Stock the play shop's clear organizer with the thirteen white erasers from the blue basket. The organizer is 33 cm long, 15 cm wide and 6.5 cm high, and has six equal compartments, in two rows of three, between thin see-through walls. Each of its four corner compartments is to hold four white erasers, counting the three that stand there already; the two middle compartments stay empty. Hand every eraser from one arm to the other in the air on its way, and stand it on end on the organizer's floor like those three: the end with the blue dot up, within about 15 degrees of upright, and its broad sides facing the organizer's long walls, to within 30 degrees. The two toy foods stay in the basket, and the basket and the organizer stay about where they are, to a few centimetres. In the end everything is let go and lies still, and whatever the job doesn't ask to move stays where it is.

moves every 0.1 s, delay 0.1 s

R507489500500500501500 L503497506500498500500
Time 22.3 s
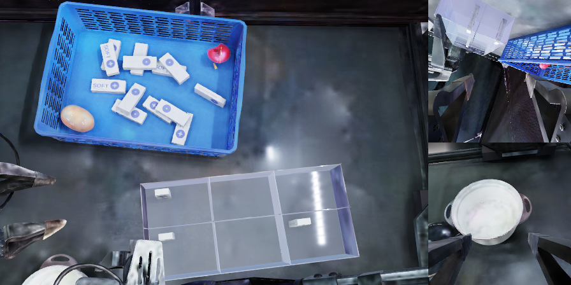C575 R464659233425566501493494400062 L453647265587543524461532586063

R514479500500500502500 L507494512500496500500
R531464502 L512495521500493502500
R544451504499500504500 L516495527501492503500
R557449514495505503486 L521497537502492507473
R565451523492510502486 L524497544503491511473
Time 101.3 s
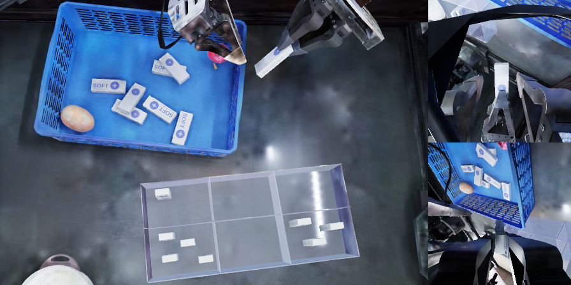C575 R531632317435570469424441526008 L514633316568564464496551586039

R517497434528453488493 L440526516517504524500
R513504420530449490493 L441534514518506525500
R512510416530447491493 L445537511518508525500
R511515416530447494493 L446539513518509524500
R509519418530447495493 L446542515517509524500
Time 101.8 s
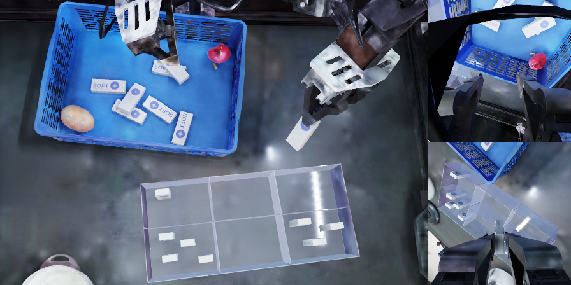C575 R537631287469590470430457444008 L490643320539590480492525596039

R507524423530447498493 L449542517515509523500
R505528427528447499493 L452542518514509522500
R501531445524455501493 L460540516511507518500
R499532460521462501493 L468538515509506515500
R499531482514477501493 L478523509507504509500
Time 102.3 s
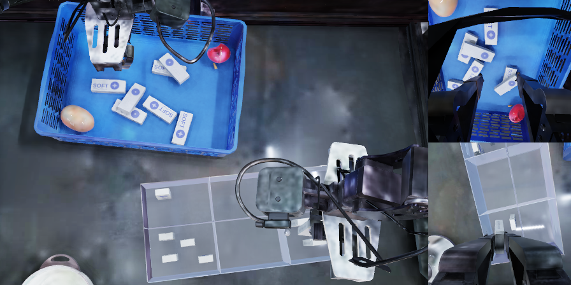C575 R539641255484598491495490401008 L470658326509600496501504600039

R500529493509487500493 L485512505505503505500
R503525500504495497493 L490514500501501504500
R505521499502497495493 L491519497498500505500
R505515498501498495493 L493519497498500505500
R504511499501499497493 L494517498498500505500
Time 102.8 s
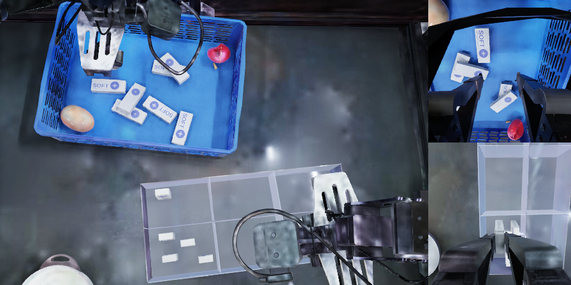C575 R539648251483599498512500401008 L466661328503600501504499600039

R503509500 L496515498498500504500
R503508501 L496515498498500504500
R502507501 L496515499498500503500
R502507501 L496515499498500503500
R502506500 L496511499499499503500
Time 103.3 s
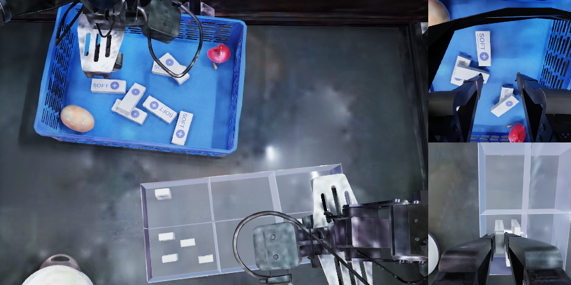C575 R539649251484599498513500401008 L465663327502600500504500600039

R502504500 L498506499
R501502500 L499503499
hold
hold
hold
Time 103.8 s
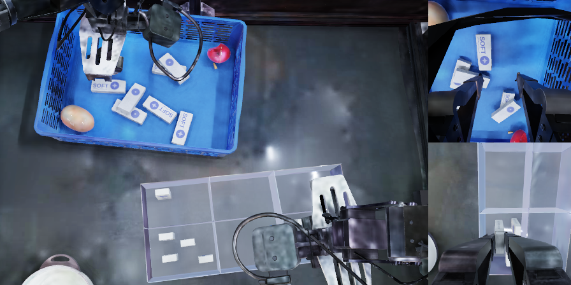C575 R540651251486599499513501401008 L464665327500600499504501600039

hold
R500506500 L495498496500500499500
R500512500 L491496492501500498500
R499525501 L486502487
R499534500 L483508485502500497500
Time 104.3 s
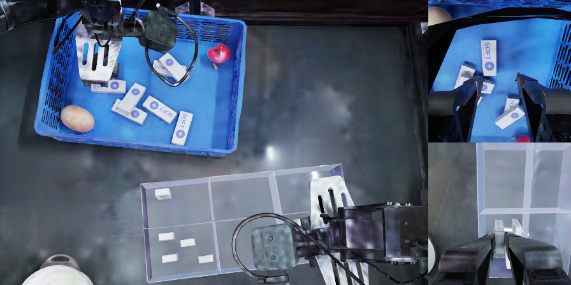C575 R540654251486599499513501401008 L462667325499600499503501600039

R499534501 L488523489501501499500
R500529500 L494531495500501500500
R500519500 L498527499
R499512500 L499523499
R499508500 L500514500
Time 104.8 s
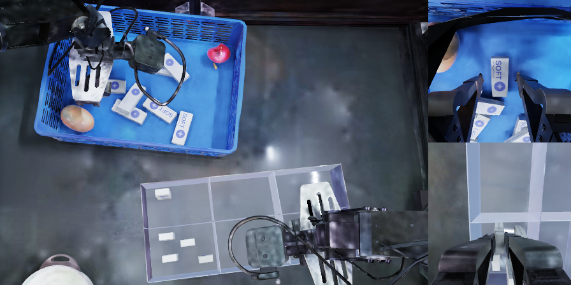C575 R540666251486599499512501401008 L458677321500600499503501600039

R500507500 L500509500
R501505500 L500505500
R501503500 L500504500
L500502500
hold
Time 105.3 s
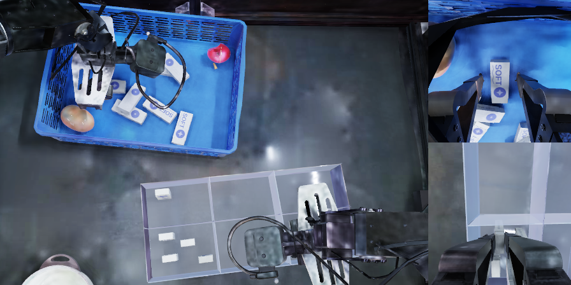C575 R540668251486599499512501401008 L458680321500600499503501600039

hold
hold
R500501500500500499514 L499501501500500500460
R500500500500500500511 L500500500500500500460
R499499500500500500508 L500500500500500500474
L500500500500500500480
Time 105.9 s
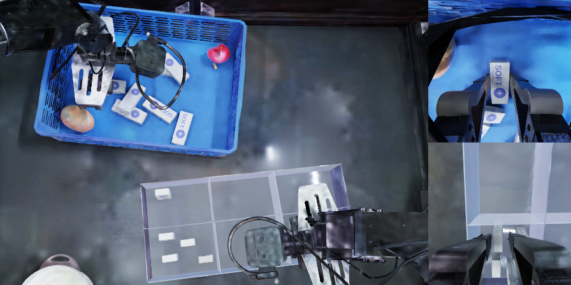C575 R540668251486599499513501401017 L458680321500600499504501600021

L500500500500500500480
L500500500500500500480
R495488500500500502500 L503489503501500499490
R493477500500500504500 L506477505502500497490
R493460503500502504500 L504459507502499497490
R495450505499504503500 L504443509502498495490
R498449517494517501500 L518436505497492488490
